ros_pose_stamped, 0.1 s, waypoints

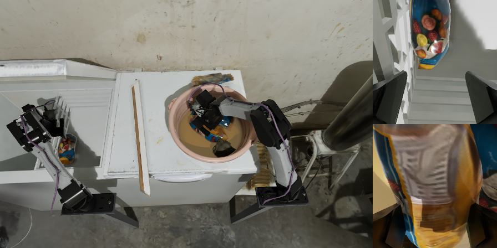R 343 -130 337, 17 17 -97, 74 -68 1, 74. L 402 712 185, 22 0 -97, 10 -100 2, 86. Camera -172 21 1338, 48 -3 -88, -4 -100 1
right_pose: {position: {x: 0.3429, y: -0.1304, z: 0.3373}, orientation: {x: -0.909, y: -0.399, z: -0.111, w: 0.045}}
right_gripper: {position: 0.0738}
left_pose: {position: {x: 0.4018, y: 0.7117, z: 0.1852}, orientation: {x: 0.992, y: 0.049, z: 0.112, w: 0.004}}
left_gripper: {position: 0.0860}

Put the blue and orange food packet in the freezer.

right_pose: {position: {x: 0.3424, y: -0.1297, z: 0.3602}, orientation: {x: -0.909, y: -0.399, z: -0.111, w: 0.045}}
right_gripper: {position: 0.0344}
left_pose: {position: {x: 0.3995, y: 0.7044, z: 0.2039}, orientation: {x: 0.992, y: 0.049, z: 0.112, w: 0.004}}
left_gripper: {position: 0.0870}
